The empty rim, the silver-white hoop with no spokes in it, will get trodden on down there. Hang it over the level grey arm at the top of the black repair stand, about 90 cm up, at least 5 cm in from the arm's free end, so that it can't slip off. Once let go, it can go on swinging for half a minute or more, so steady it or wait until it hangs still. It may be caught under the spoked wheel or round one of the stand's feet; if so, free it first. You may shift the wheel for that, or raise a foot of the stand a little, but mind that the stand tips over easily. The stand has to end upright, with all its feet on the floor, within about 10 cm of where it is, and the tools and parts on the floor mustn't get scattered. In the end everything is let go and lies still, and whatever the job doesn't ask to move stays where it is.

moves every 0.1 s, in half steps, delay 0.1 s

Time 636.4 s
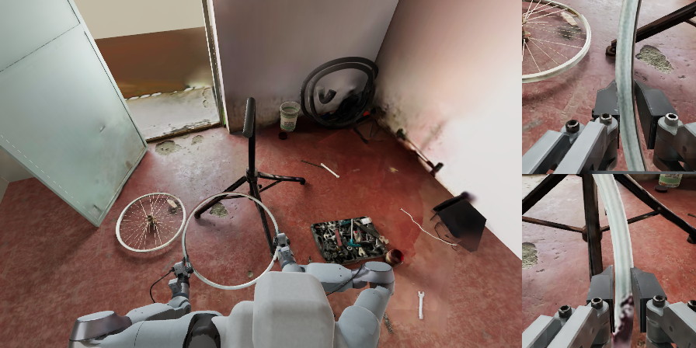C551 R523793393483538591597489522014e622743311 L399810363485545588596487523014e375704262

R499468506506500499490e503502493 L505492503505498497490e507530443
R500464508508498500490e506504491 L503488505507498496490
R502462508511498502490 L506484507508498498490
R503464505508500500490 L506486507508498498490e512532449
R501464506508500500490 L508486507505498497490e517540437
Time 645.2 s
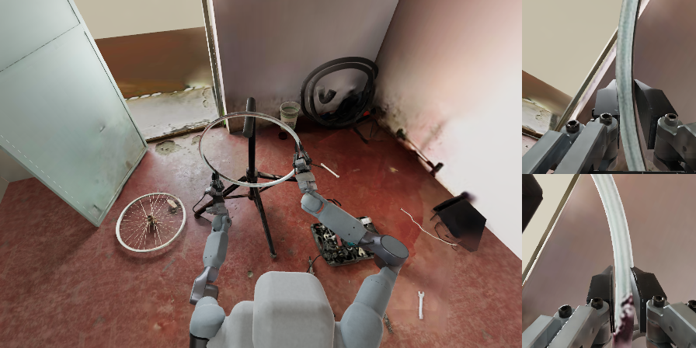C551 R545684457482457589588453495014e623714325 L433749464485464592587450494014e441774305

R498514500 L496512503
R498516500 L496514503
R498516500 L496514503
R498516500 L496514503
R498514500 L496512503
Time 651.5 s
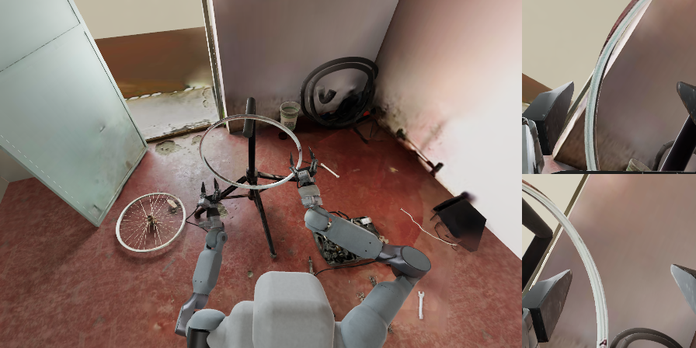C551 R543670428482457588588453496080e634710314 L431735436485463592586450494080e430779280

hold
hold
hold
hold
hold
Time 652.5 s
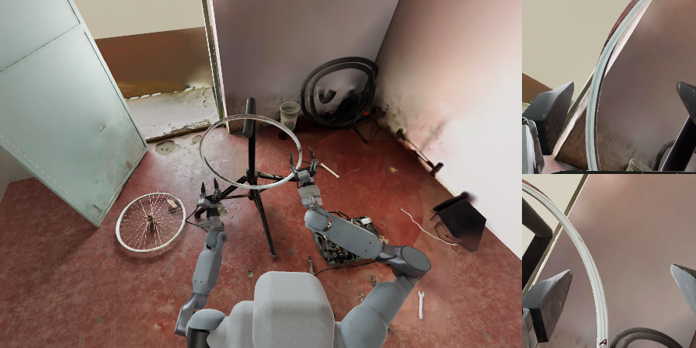C551 R543670428482457589588453495080e634710314 L431735436485464592586450494080e430779279

done
